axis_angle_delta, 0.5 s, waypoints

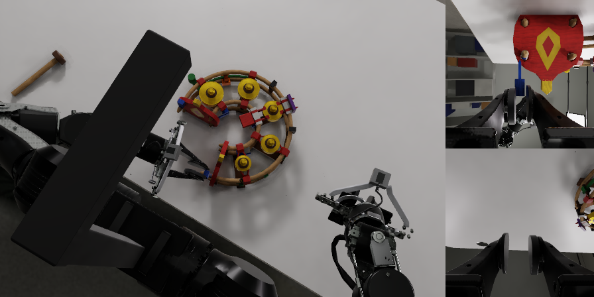R 277 -268 201, 57 6 -82, -12 99 -1, 26. L 166 24 120, 20 -91 -36, 98 22 0, 13. Camera 38 -107 1193, 18 11 -98, 53 -85 0

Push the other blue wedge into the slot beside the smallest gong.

right rotation: 0.43 0.84 0.32 0.1; gripper: 2.6
left position: 0.3 0.2 -0.1; rotation: 0.00 -0.71 0.70 1.5; gripper: 0.0
